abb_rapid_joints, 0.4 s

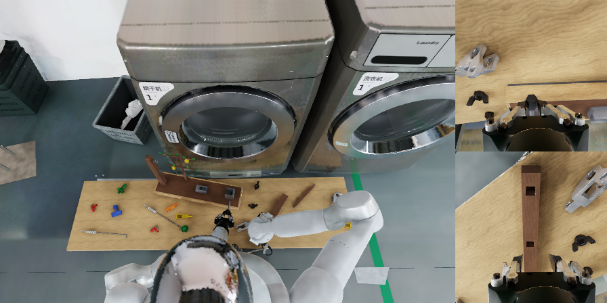R joints 15 47 -97 114 -46 -41 -67, 362 -225 199, 37 -25 -90, 56 83 0, 43. L joints 47 -65 40 -99 123 -16 58, 404 -25 175, 69 -17 -71, 23 97 -1, 17. Camera 41 -41 1491, 47 1 -88, -3 -100 -2
T_ROB_R: MoveAbsJ [14.5,47.4,-96.8,114.4,-46.4,-41.5,-67.2], vmax, fine, tool0;
T_ROB_R: g_MoveTo 43.5;
T_ROB_L: MoveAbsJ [46.7,-65.4,39.9,-99.1,122.8,-16.0,58.2], vmax, fine, tool0;
T_ROB_L: g_MoveTo 17.2;

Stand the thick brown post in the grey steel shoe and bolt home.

T_ROB_R: MoveAbsJ [2.9,46.1,-88.8,112.5,-58.7,-41.6,-73.0], vmax, fine, tool0;
T_ROB_R: g_MoveTo 44.7;
T_ROB_L: g_MoveTo 0.0;
